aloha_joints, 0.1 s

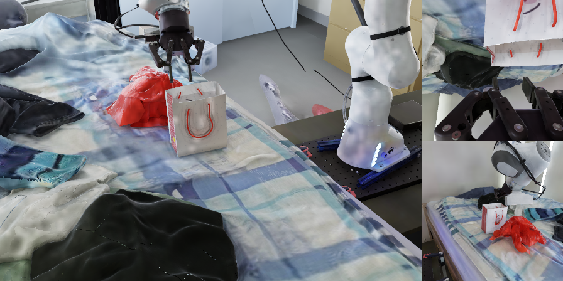R joints -7 5 -19 -110 51 96 -117, 564 -50 206, 18 75 -64, -97 25 1, 41. Camera 921 942 735, -33 -76 -56, -92 40 1
[-0.114, 0.080, -0.337, -1.912, 0.898, 1.671, -2.046, 0.47]

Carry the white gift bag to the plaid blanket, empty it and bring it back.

[-0.146, 0.166, -0.344, -1.846, 1.007, 1.592, -2.075, 0.47]
